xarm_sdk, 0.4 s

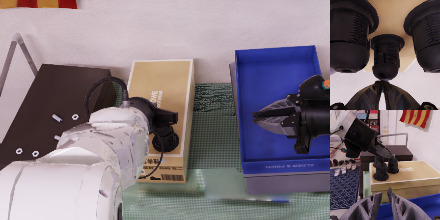R 552 -2 213, 17 93 -34, 98 -18 -1, 15. L 624 221 172, 79 0 -62, 0 100 1, 7. Camera -2 3 957, 61 18 -78, 11 -98 -14
right.set_servo_cartesian([551.9, -1.9, 213.3, -178.9, -70.4, 78.6])
right.set_gripper_position(142)
left.set_servo_cartesian([624.2, 221.2, 171.6, 179.3, 51.8, 179.3])
left.set_gripper_position(65)

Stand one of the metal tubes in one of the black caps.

right.set_servo_cartesian([552.0, -1.9, 213.3, -178.9, -70.4, 78.6])
right.set_gripper_position(146)
left.set_servo_cartesian([625.6, 225.2, 171.7, 179.2, 51.7, 179.3])
left.set_gripper_position(0)
